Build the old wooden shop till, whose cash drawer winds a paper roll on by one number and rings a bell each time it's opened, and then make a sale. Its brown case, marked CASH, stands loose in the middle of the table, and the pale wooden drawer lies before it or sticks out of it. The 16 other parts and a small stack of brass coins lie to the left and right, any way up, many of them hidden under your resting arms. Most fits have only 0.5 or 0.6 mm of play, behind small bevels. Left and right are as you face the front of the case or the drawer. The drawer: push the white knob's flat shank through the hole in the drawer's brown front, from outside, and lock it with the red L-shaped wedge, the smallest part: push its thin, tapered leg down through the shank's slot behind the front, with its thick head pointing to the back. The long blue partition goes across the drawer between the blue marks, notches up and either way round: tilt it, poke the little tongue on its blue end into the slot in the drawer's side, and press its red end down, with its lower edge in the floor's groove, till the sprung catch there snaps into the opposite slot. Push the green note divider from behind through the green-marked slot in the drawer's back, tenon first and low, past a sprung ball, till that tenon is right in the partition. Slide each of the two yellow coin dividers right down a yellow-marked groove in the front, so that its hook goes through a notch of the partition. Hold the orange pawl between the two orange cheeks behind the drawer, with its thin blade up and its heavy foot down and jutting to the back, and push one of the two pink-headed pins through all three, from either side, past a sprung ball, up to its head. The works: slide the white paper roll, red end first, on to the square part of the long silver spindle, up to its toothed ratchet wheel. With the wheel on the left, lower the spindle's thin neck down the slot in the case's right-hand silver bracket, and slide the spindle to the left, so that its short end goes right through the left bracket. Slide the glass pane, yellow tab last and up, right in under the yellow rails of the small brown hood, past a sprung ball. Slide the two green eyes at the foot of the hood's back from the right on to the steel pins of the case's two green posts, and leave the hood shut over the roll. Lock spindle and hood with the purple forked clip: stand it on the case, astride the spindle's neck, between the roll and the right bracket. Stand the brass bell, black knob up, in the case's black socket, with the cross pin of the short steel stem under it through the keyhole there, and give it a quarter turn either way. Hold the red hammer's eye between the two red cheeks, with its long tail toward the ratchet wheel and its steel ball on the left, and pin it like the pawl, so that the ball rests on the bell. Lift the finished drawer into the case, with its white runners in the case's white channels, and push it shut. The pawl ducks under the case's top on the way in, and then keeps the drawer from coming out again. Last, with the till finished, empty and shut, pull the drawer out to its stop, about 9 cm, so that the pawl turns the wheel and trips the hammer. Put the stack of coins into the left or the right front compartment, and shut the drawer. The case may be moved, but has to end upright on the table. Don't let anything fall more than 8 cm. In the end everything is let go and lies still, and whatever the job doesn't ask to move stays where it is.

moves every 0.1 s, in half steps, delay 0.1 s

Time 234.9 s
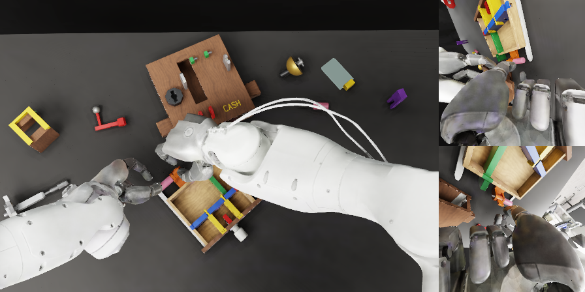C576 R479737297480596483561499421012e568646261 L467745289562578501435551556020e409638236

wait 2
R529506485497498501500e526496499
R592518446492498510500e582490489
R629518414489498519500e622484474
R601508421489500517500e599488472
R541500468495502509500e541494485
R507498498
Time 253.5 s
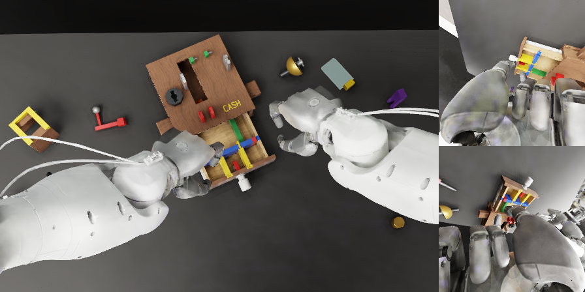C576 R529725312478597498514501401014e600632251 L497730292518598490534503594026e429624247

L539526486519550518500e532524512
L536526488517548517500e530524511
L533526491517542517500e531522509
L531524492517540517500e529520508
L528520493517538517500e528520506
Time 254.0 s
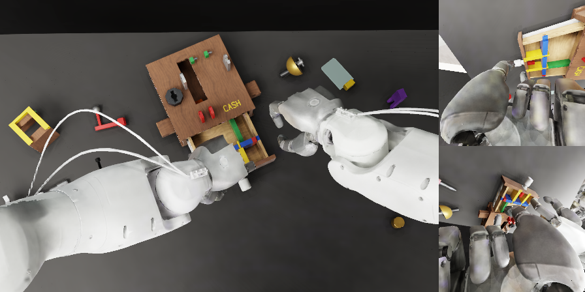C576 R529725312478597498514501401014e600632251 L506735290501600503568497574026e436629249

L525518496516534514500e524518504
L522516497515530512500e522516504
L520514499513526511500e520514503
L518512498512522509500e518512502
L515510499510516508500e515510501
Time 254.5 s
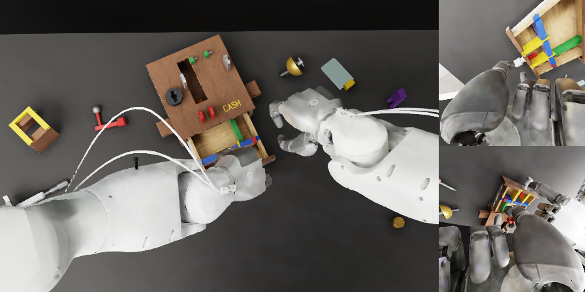C576 R529725312478597498514501401014e600632251 L512739289492598519586497551026e442633250

L511506500506512506500e510508502
L506504500503508503500e506504500
Le502502501
hold
hold
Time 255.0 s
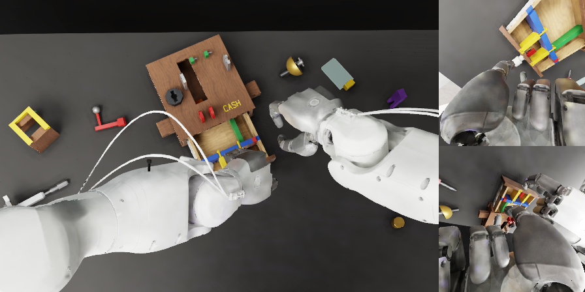C576 R529725312478597498514501401014e600632251 L514741289490597523590499544026e444635251

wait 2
L500506500
L499514502
L500516500
L500514500e489524496
L499510502e485524495
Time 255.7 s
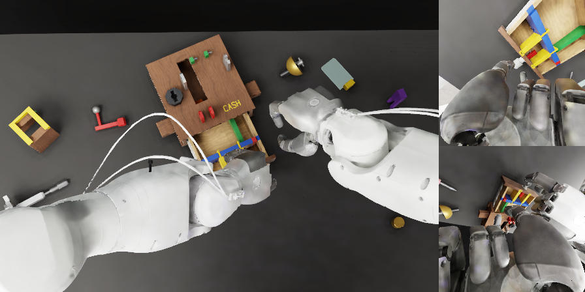C576 R529725312478597498514501401014e600632251 L514743290490597524590499544026e444637251

L496510501502498501500
L499510502
L499510502
L500508500
L500508500e489518496
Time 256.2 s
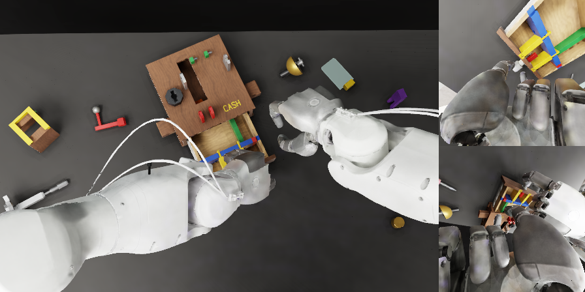C576 R529725312478597498514501401015e600632251 L514746290489596525590499544026e443641250

L500508500e487520495
L496508501
L499506502
L499506502
L500506500
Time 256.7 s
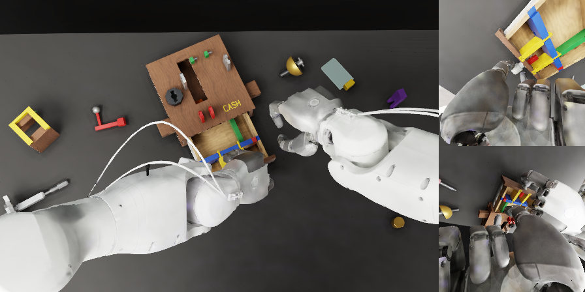C576 R529725312478597498514501401015e600632251 L514747291489596525590499544026e442644249

L500508500
L500508500e491518495
L499508502e489520494
L497508501
L500502500500502500473
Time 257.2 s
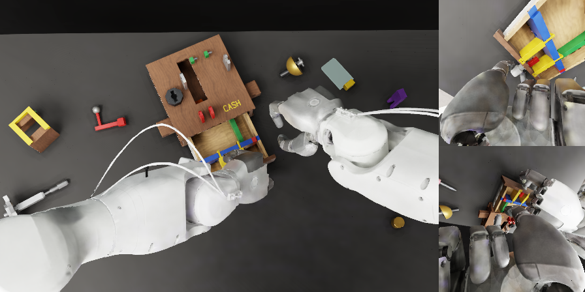C576 R529725312478597498514501401015e600632251 L514749291489596525590499544026e441647248

L500500500500502500473
L500500500500500500486
L502500501500500500486
L502500501500500500486
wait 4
L498498506
L496496511496500499490
L491496520
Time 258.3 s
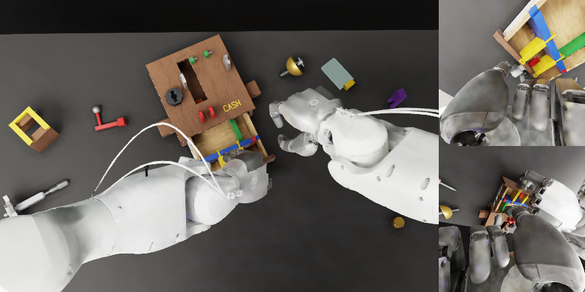C576 R529725312478597498514501401015e600632251 L513749292490597523590499544018e441648248

L489498526
L489500524
L490500522
L489500524e495514496
L489500524e493516495
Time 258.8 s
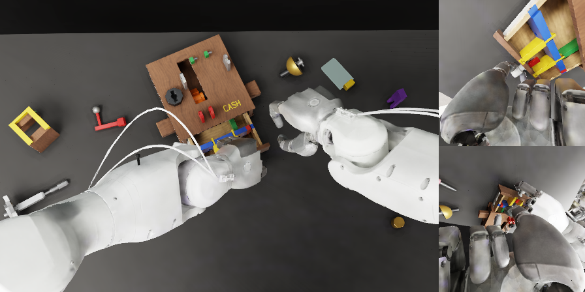C576 R529725312478597498514501401015e600632251 L511749298490597523590499543018e442648248

L488502521
L489500524
L489500524
L495500513
L496500511
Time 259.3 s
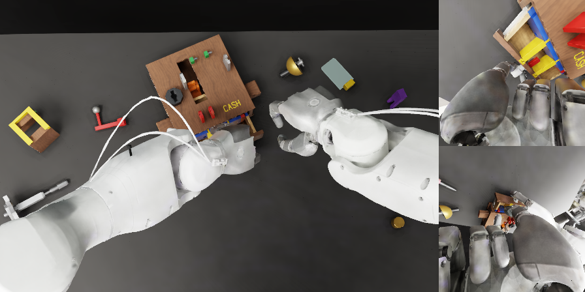C576 R529725312478597498514501401015e600632251 L508749304490597523590499544018e442651248

L493500514
L492500516
L495500515
L497500509
L497500508e495510496
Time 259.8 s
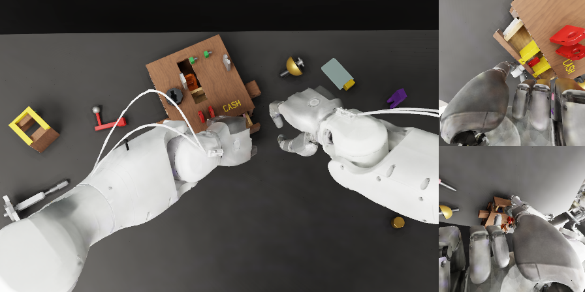C576 R529725312478597498514501401015e600632251 L506749308490597523590499544018e443652247

L496500511e495512496
L492502510
L495500509
L497500509
L497500509
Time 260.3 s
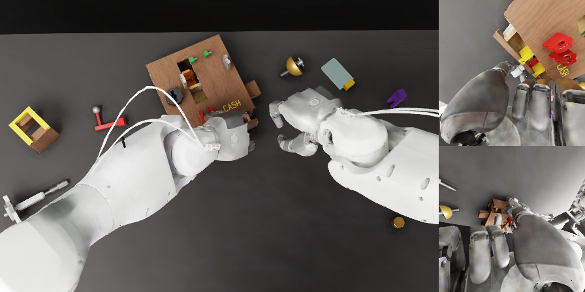C576 R529725312478597498514501401015e600632251 L505749310490597523590499544018e443653247

L497500508
L496500505
hold
L499500504
L497500508
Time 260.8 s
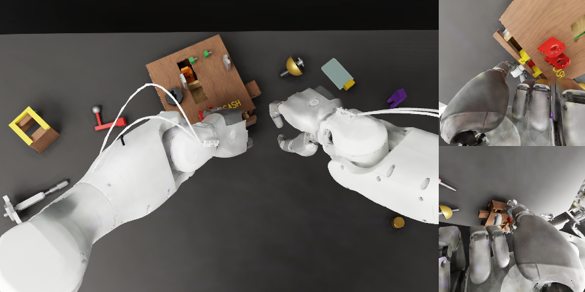C576 R529725312478597498514501401015e600632251 L504749312490597523590499544018e444654247

L497500508
L498500506
hold
L499500504
L496500505
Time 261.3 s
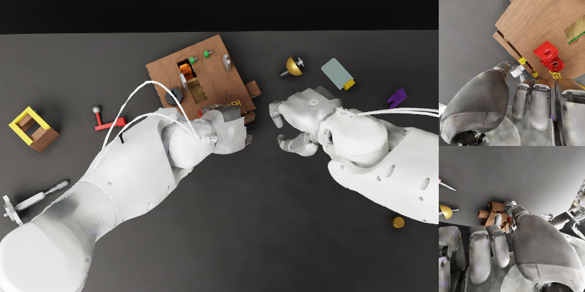C576 R529725312478597498514501401015e600632251 L503749313490597523590499544018e445655247

L496500505
L498502506
L499502504
hold
hold
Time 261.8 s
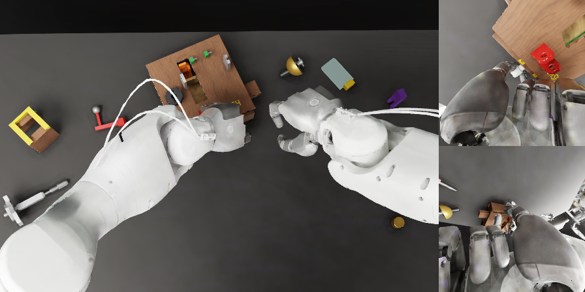C576 R529725312478597498514501401015e600632251 L503749314490597523590499543018e446655247

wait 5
L497500501503498499517
L497500501503498499517
L497500501500500500512
hold
hold
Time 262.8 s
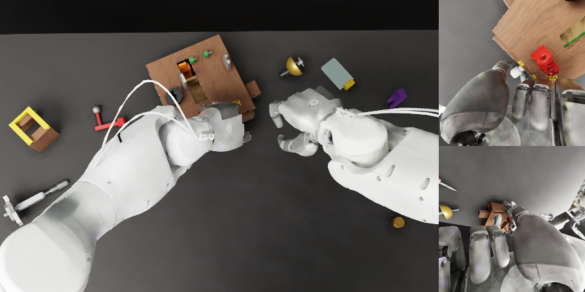C576 R529725312478597498514501401015e600632251 L503749314490597524590498544029e445655247

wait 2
L501482496
L503466492
L501460496
L502460494
L499476497
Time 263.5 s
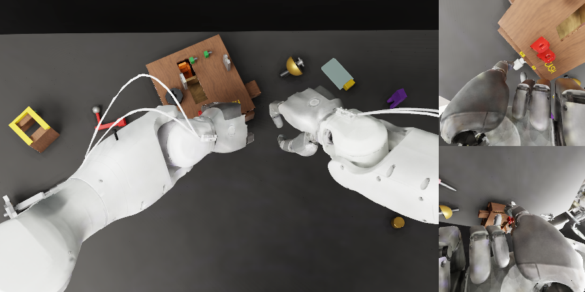C576 R529725312478597498514501401015e600632251 L504743312491597523590498544029e441650248

L497494501
hold
hold
L500474500
L500450500
L496430505
